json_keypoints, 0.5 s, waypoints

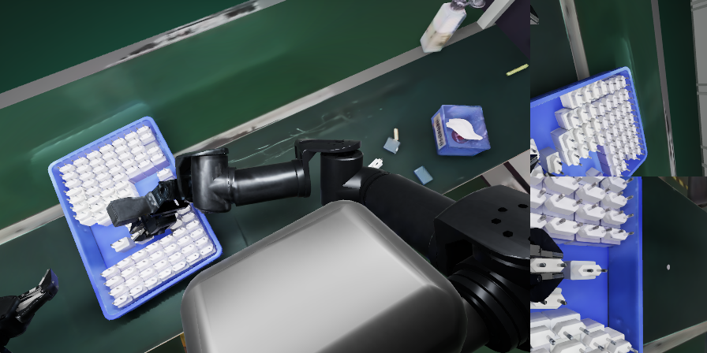R 357 249 92, -4 75 -66, 100 6 1, 14. L 345 433 220, 76 -23 -61, -28 -96 1, 107. Camera 129 8 841, 28 -14 -95, -46 -89 0
{"right": {"points": [362.6, 158.4, 170.4, 340.5, 247.7, 91.5, 374.5, 249.8, 91.7]}, "left": {"points": [253.7, 460.9, 293.8, 326.8, 372.5, 221.3, 362.3, 494.0, 219.4]}}

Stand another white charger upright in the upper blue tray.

{"right": {"points": [360.8, 158.1, 163.8, 344.9, 247.8, 85.0, 364.8, 249.1, 85.0]}, "left": {"points": [253.8, 460.7, 293.8, 326.9, 372.4, 221.2, 362.3, 493.9, 219.5]}}
